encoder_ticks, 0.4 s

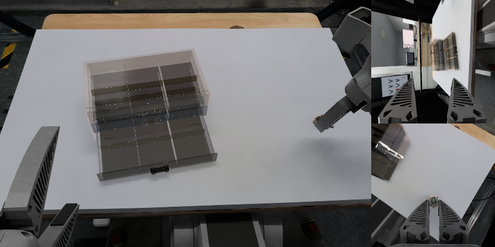R joints 32 -42 -135 -97 125 -52 -14, 518 -192 72, 14 10 -99, 54 -84 -1, 31. L joints 152 -16 -13 -164 82 -21 -26, 368 251 189, 94 -2 -35, -35 1 -94, 119. Camera 186 118 554, 57 -6 -82, -6 -100 3
2413,1568,513,950,3467,1457,1886,31,3783,1862,1897,184,2979,1813,1756,119

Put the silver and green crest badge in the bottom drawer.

2359,1686,597,946,3805,1591,1572,21,3783,1862,1897,184,2979,1813,1756,119
